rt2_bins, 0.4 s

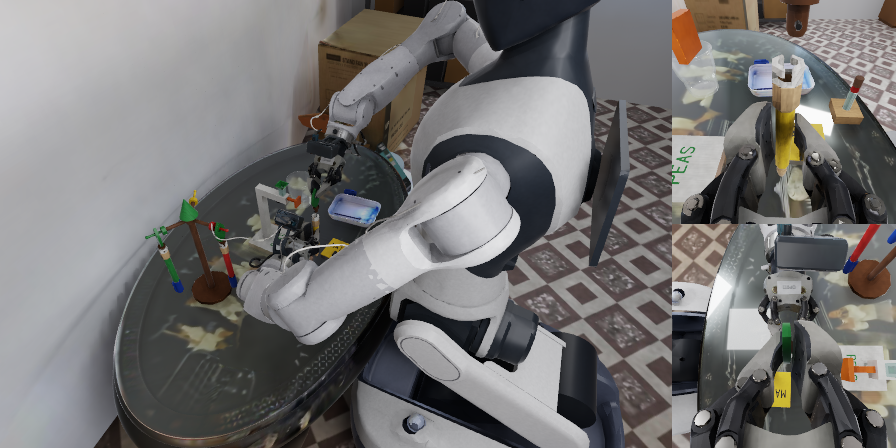R 381 -4 275, 0 82 -58, 100 1 0, 6. L 384 5 156, -1 -100 -5, -100 0 6, 15. Camera -47 700 958, 34 -64 -69, -89 -47 0

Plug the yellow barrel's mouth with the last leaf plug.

0 129 128 124 128 128 128 255 128 128 128 128 128 128 255
